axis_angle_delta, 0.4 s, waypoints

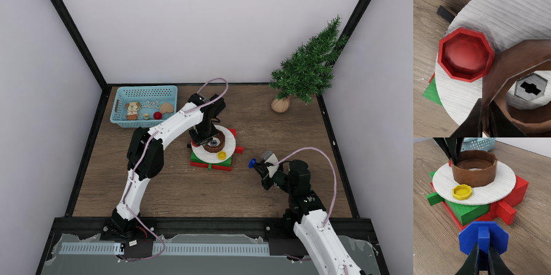R 209 -177 124, 66 65 -37, 70 -71 0, 7. L 322 22 105, -1 0 -100, 46 -89 -1, 5. Camera -168 -8 952, 52 2 -85, 0 -100 -2

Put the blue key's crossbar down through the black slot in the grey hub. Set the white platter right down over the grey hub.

right position: 0.0 0.0 -0.1; rotation: 0.86 0.11 0.49 0.2; gripper: 0.0
left position: -0.9 -0.6 0.0; rotation: -0.05 -0.05 1.00 13.7; gripper: 0.0
